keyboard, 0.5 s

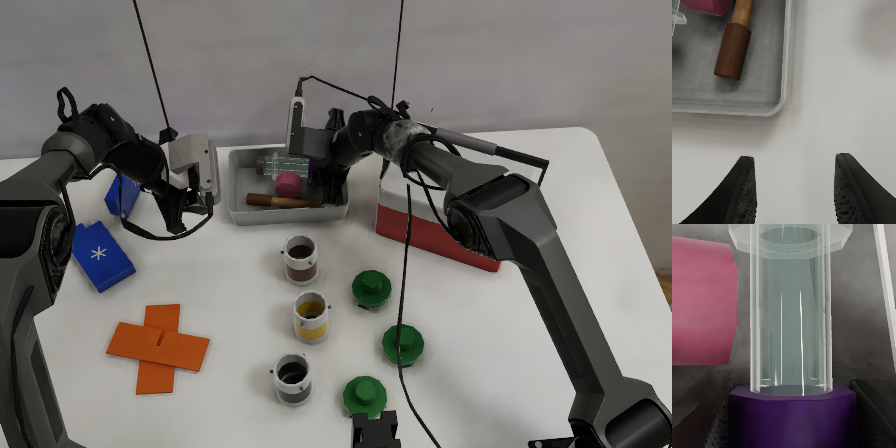R -36 887 764, -41 83 38, 8 -38 92, 46. L -202 801 632, 42 87 23, 17 18 -97, 31. Camera 919, 0 81 59, 100 0 0

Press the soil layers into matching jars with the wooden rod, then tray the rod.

R> w1 z12
